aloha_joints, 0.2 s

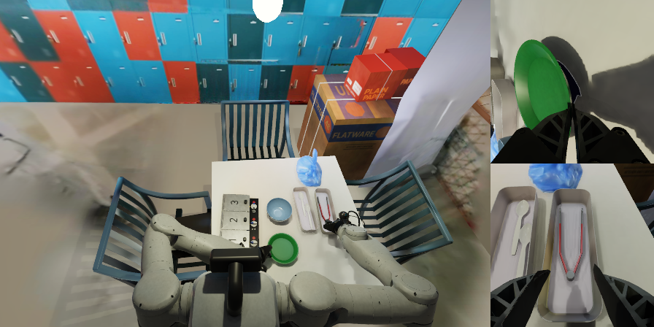R joints -23 2 -15 -97 89 8 -6, 426 -477 86, 69 -1 -73, -2 -100 0, 56. L joints 26 -72 29 -106 18 35 -14, 277 -164 26, 31 -63 -71, -32 64 -70, 4. Camera -123 -10 1219, 62 -2 -78, -1 -100 2
[0.453, -1.256, 0.503, -1.845, 0.315, 0.604, -0.242, 0.04, -0.408, 0.035, -0.267, -1.695, 1.561, 0.135, -0.109, 0.68]

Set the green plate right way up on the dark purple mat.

[0.456, -1.262, 0.509, -1.840, 0.321, 0.612, -0.241, 0.22, -0.408, 0.035, -0.267, -1.695, 1.561, 0.135, -0.109, 0.68]
